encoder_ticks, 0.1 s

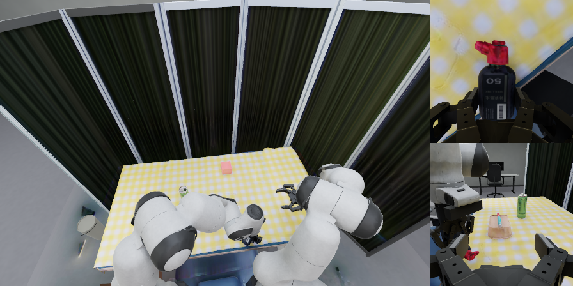R joints -32 21 -16 -125 48 71 157, 362 -360 221, 3 99 -17, 100 -3 -1, 85. L joints -27 16 -32 -141 16 153 -80, 226 -177 72, -1 -1 -100, -62 -79 2, 46. Camera -71 -7 1138, 70 -2 -72, -7 -100 -3
1684,2287,1868,627,2596,2860,3831,85,1735,2225,1684,449,2233,3791,1137,46

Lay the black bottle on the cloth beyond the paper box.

1684,2287,1869,627,2596,2860,3831,85,1764,2148,1647,417,2165,3757,1198,35
